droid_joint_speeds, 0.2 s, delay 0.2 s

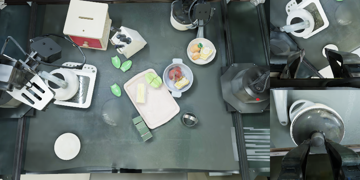R joints -55 9 16 0 60 -144, 323 -238 87, 5 3 -100, -1 100 3, 24. L joints -11 -21 19 0 93 -63, -52 236 243, 0 2 -100, -63 -78 -1, 43. Camera -141 -11 708, 20 -1 -98, -2 -100 1

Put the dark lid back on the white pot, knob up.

[0.00, -0.01, -0.07, 0.01, 0.10, 0.00, 0.80, 0.00, 0.00, 0.00, 0.00, 0.00, 0.00, 0.28]
